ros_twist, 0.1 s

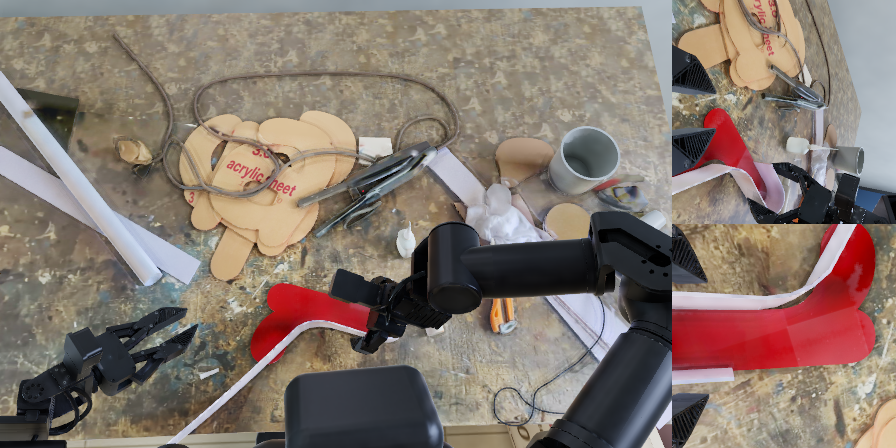R 294 -29 25, 10 33 -94, 95 -30 0, 90. L 259 272 176, 54 -70 -47, -79 -61 0, 29. Camera 66 7 1168, 35 1 -94, -1 -100 -1

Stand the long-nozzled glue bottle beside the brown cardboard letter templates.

right_twist: {linear: {x: -0.013, y: -0.005, z: 0.110}, angular: {x: 0.00, y: 0.00, z: 0.00}}
right_gripper: {position: 0.090}
left_twist: {linear: {x: 0.000, y: 0.000, z: 0.000}, angular: {x: 0.00, y: 0.00, z: 0.00}}
left_gripper: {position: 0.030}
